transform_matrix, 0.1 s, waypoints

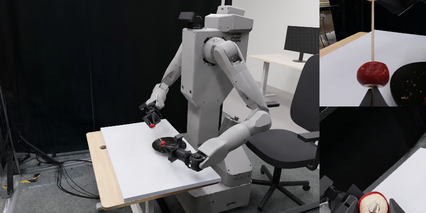R 461 249 195, 34 94 -6, 75 -31 -58, 29. L 420 350 98, 43 -90 0, -90 -43 0, 1. Camera 872 1497 780, -32 -88 -34, -94 34 0
right matrix: 0.563 0.753 0.340 0.461 -0.153 -0.309 0.939 0.249 0.812 -0.581 -0.059 0.195; gripper: 0.029
left matrix: -0.003 -0.904 0.426 0.420 -0.005 -0.426 -0.904 0.350 1.000 -0.004 -0.003 0.098; gripper: 0.001

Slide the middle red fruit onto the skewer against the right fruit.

right matrix: 0.564 0.755 0.334 0.446 -0.136 -0.314 0.940 0.281 0.815 -0.575 -0.074 0.160; gripper: 0.028
left matrix: 0.000 -0.906 0.424 0.419 -0.005 -0.424 -0.906 0.350 1.000 -0.002 -0.005 0.098; gripper: 0.000
